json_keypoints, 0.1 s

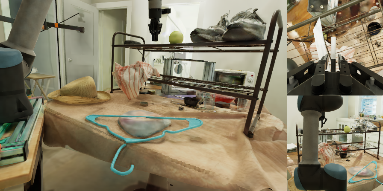R 687 168 374, 18 13 -97, -3 -99 -14, 24. Camera 183 -666 232, 47 85 -23, 88 -46 8
{"arm": {"points": [665.0, 151.8, 491.3, 687.4, 189.8, 377.5, 686.0, 146.1, 371.2]}}

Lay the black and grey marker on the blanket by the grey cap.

{"arm": {"points": [667.2, 153.7, 478.4, 689.2, 191.8, 364.6, 688.1, 148.2, 358.3]}}
